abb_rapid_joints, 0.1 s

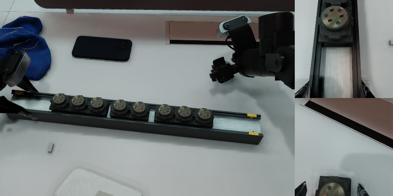R joints 6 128 99 -15 -15 -17, 585 -191 39, 62 33 -71, 47 -88 0, 57. L joints 9 147 137 -92 42 112, 464 259 39, -9 -70 -71, -99 10 2, 54. Camera 80 -13 593, 58 1 -81, 2 -100 0
T_ROB_R: MoveAbsJ [5.6,128.2,99.4,-15.1,-15.4,-16.8], vmax, fine, tool0;
T_ROB_R: g_MoveTo 57.4;
T_ROB_L: MoveAbsJ [9.0,147.1,136.8,-92.0,42.4,111.6], vmax, fine, tool0;
T_ROB_L: g_MoveTo 53.9;

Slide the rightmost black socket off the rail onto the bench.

T_ROB_R: MoveAbsJ [5.6,128.7,99.6,-15.1,-14.7,-16.4], vmax, fine, tool0;
T_ROB_R: g_MoveTo 56.4;
T_ROB_L: MoveAbsJ [8.9,147.3,137.2,-92.2,42.8,111.7], vmax, fine, tool0;
T_ROB_L: g_MoveTo 12.7;
